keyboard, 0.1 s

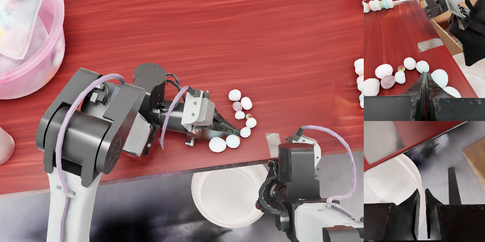R 155 924 193, -6 89 45, 93 21 -29, 8. L 89 844 304, 98 6 -17, -18 9 -98, 0. Camera 860, -1 93 36, 100 2 0

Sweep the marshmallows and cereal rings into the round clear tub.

R> x8 L> d1 s5
